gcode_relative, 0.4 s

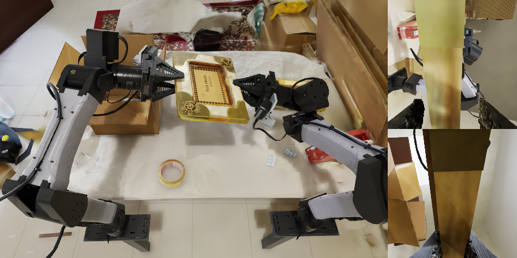R 280 -66 375, 13 97 22, 4 -22 97, 19. L 259 86 415, 8 -97 -24, 4 -24 97, 46. Camera -162 49 844, 55 0 -84, -2 -100 -1

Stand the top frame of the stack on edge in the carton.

T1 G91 G1 X0.0 Y0.0 Z0.0 A0.0 B0.0 C0.0 S0.0
T2 G91 G1 X0.4 Y0.2 Z-0.1 A0.0 B0.0 C0.0 S45.6
